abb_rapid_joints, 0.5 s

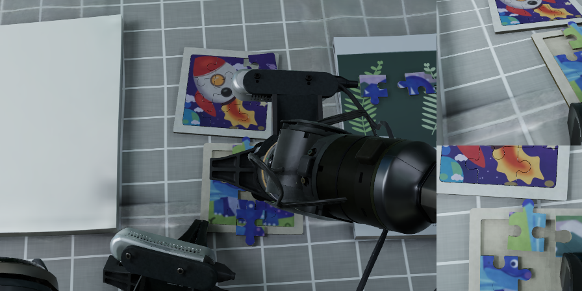R joints 55 108 -58 -29 34 78, 272 -30 34, 39 3 -92, -2 -100 -4, 7. L joints -84 116 -25 -70 -66 4, 210 50 14, 88 -23 -42, -26 -97 -1, 0. Camera -25 19 711, 43 2 -90, 1 -100 -2
T_ROB_R: MoveAbsJ [55.3,108.1,-58.2,-29.3,34.1,78.0], vmax, fine, tool0;
T_ROB_R: g_MoveTo 6.8;
T_ROB_L: MoveAbsJ [-84.5,115.8,-25.1,-70.1,-66.3,4.3], vmax, fine, tool0;
T_ROB_L: g_MoveTo 0.0;

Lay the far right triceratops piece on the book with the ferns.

T_ROB_R: MoveAbsJ [54.8,107.0,-58.0,-28.9,34.1,77.0], vmax, fine, tool0;
T_ROB_R: g_MoveTo 1.1;
